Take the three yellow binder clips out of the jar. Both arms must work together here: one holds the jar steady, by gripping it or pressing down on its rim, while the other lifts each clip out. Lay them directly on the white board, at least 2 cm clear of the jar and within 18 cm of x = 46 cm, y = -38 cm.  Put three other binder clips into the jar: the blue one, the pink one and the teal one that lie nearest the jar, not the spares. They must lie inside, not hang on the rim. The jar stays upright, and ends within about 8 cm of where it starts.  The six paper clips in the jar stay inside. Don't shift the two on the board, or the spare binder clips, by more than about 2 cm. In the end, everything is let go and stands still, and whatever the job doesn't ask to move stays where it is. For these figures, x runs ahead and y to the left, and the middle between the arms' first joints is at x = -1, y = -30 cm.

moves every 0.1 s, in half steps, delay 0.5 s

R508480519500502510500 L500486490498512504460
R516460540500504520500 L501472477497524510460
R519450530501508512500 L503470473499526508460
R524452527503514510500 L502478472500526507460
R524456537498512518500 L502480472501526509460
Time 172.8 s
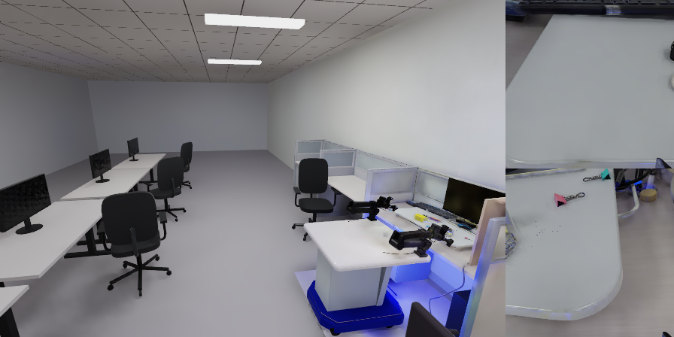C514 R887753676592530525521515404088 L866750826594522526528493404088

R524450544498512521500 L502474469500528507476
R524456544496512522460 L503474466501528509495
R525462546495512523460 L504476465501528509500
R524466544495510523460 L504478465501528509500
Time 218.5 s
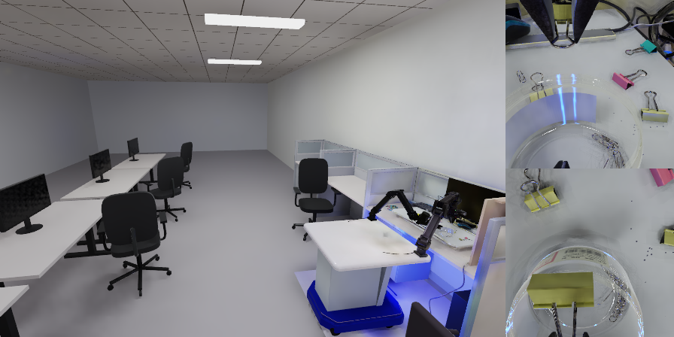C514 R927740716516599503499503400013 L907748717597522492493496400000

R533540498500498500500 L502480499509502506500
R517546500497496507500 L503484500
R506548501495496511500 L502486503
R500546500497498512500 L502486503
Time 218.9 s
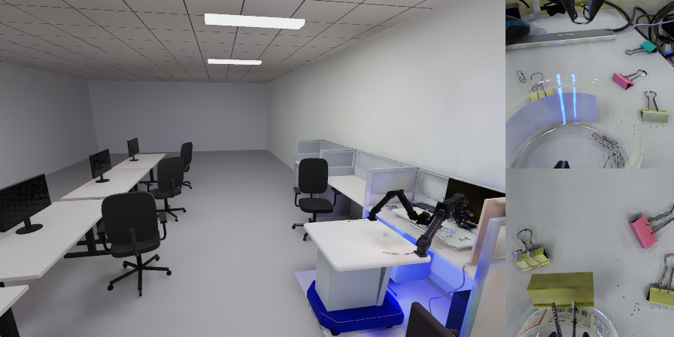C514 R937742713523597505499505400013 L907748717597522492492497400000

R496536501497498510500 L502484503
R497524502499498506500 L502484503
R498518501500500503500 L502484503
R501516502500500503500 L502484503
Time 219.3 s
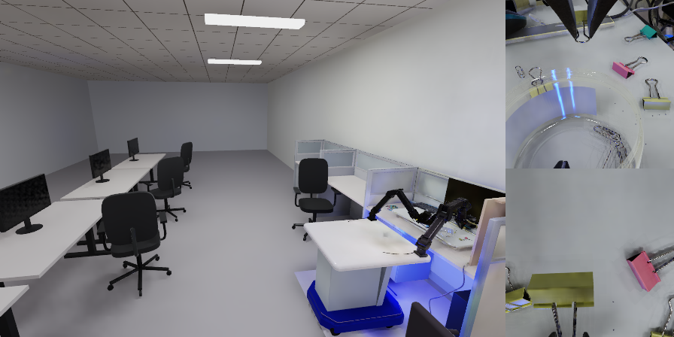C514 R942754712518598503500503400013 L907748717596528491490502400000

R501512502 L502484503
R500508500501498502500 L504486502
R500504500 L504486502
R501504502501500502500 L504488502
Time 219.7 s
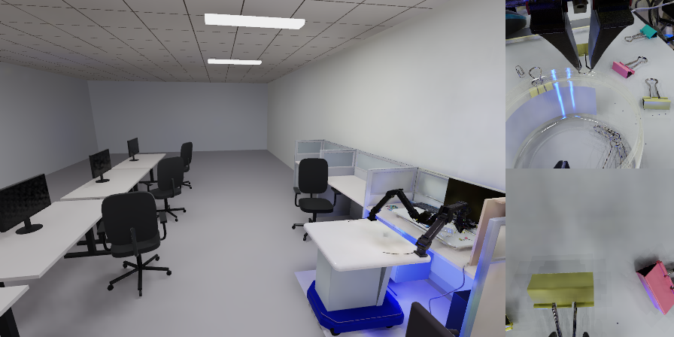C514 R941762712512599500500500400013 L907748717596528491490502400000

R501504502 L503488500
R498498501 L501486502
R497496500 L504488502
R497496500 L504488502
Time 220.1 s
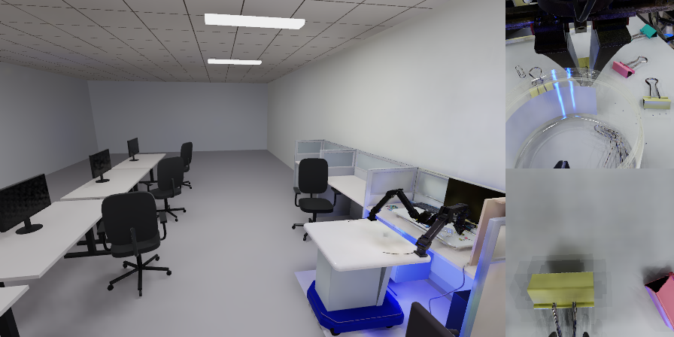C514 R941766713510600499500499400013 L907748717596528491490503401000

R497496500 L503486500
R497496500 L503486500
R497496500 L501488502
R498496501 L504488502
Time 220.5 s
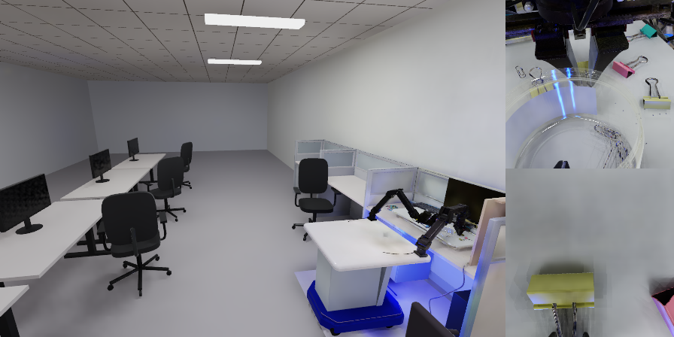C514 R941767713510600499500499400013 L907748717596528491490503401000

R497496502 L503486500
R497496500 L503486500
R497496500 L504488502
R497496500 L502488503
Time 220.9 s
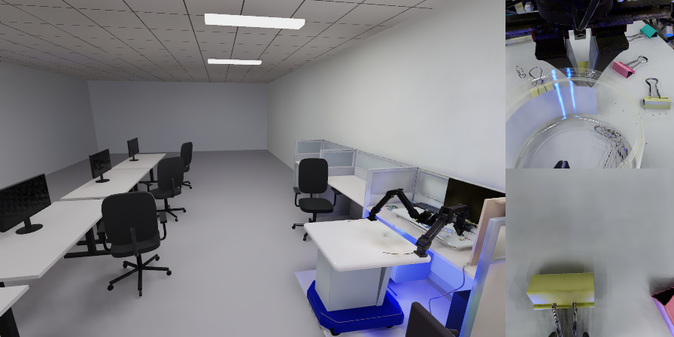C514 R941767713510600500500500400013 L907748717596528491490503401000

R498496501 L501488502
R498496501 L503488500
R497496500 L503488500
R497496500501500502514 L498458501
R498496501500500500512 L495428504
R497496502500498500507 L494426502495498496500
R500478500502510499500 L470442502494498495500
R500460500505520496500 L446460507
R497452500506524498500 L437462506495498496500
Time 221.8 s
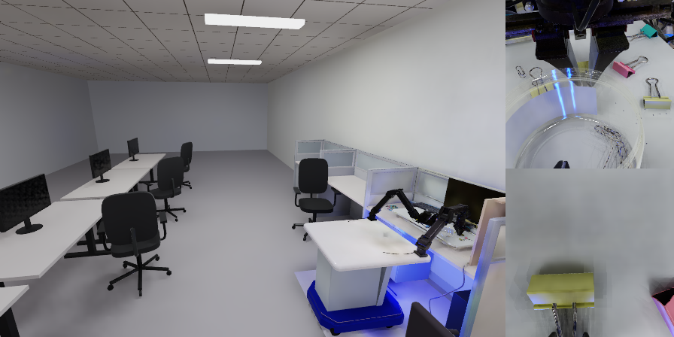C514 R941767713510600500500500400017 L907748718595529492490504401000

R496454498508524497500 L437466508495496496500
R496460495508524494500 L432474512495494496500
R496460495510524493500 L427478511495496496500
R504460499509518491500 L453480509493496497500
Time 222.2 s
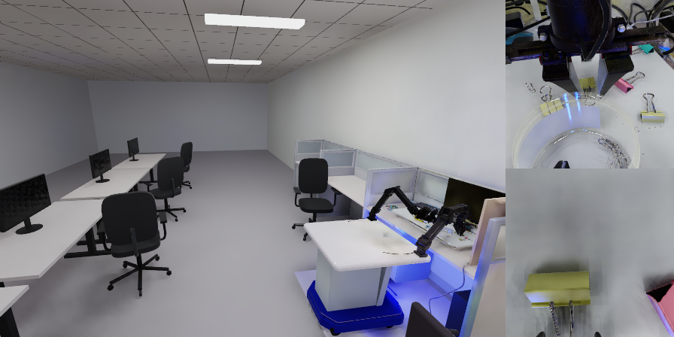C514 R942764713510599500495500400024 L901738718596528491489504401000

R505464496507518493500 L461482525493496497540
R501468492508522494500 L455484544493496497540
R500462490510526493500 L445480550495496496540
R506460488509528491500 L462484560493498497540
